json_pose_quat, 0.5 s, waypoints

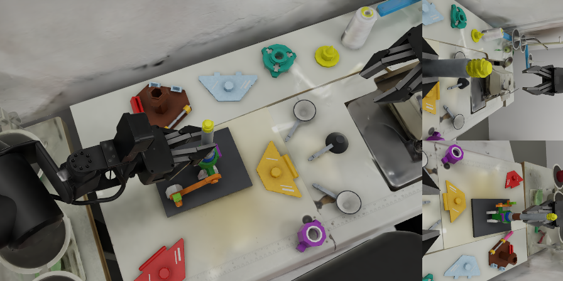R 318 -322 246, 6 70 -71, 100 -9 0, 43. L 359 -29 183, 0 -93 -37, -100 1 -3, 20. Camera 148 47 799, 32 -14 -94, -39 -92 0
{"right": {"position": [0.318, -0.322, 0.246], "rotation": [0.259, -0.682, -0.623, -0.281], "gripper": 0.043}, "left": {"position": [0.359, -0.029, 0.183], "rotation": [0.389, 0.575, -0.597, 0.403], "gripper": 0.020}}

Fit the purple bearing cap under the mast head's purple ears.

{"right": {"position": [0.258, -0.282, 0.186], "rotation": [0.259, -0.682, -0.624, -0.280], "gripper": 0.054}, "left": {"position": [0.358, -0.021, 0.186], "rotation": [0.392, 0.576, -0.594, 0.403], "gripper": 0.033}}
